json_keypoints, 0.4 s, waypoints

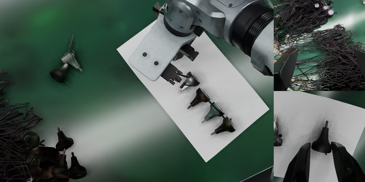R 292 -151 22, -12 16 -98, 84 55 -1, 27. L 221 288 191, 77 -29 -57, -34 -94 2, 82. Camera 150 -43 717, 13 -6 -99, -30 -95 2
{"right": {"points": [306.3, -170.5, 139.1, 273.0, -163.7, 21.7, 311.9, -138.2, 21.3]}, "left": {"points": [128.3, 322.6, 259.5, 203.4, 240.0, 192.3, 237.9, 335.7, 190.1]}}

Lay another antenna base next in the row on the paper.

{"right": {"points": [307.6, -174.5, 138.5, 280.2, -166.8, 20.6, 310.0, -147.7, 20.2]}, "left": {"points": [128.3, 322.7, 259.8, 203.5, 240.2, 192.4, 237.8, 336.0, 190.4]}}
